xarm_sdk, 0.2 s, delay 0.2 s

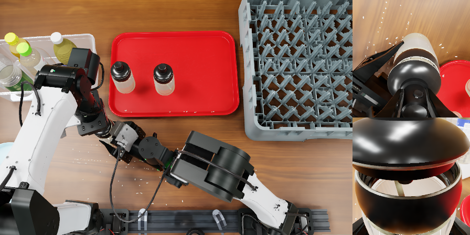R 246 213 51, 47 86 -18, 88 -48 0, 62. L 248 220 147, -2 0 -100, 95 32 -2, 21. Camera 18 5 889, 31 1 -95, -1 -100 -2
right.set_servo_cartesian([245.9, 213.3, 51.1, 179.1, -79.5, 62.0])
right.set_gripper_position(561)
left.set_servo_cartesian([247.7, 220.4, 146.8, -178.8, -0.4, 108.7])
left.set_gripper_position(193)

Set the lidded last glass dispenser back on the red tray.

right.set_gripper_position(188)
left.set_servo_cartesian([247.4, 220.3, 142.6, -179.2, -0.2, 108.6])
left.set_gripper_position(158)
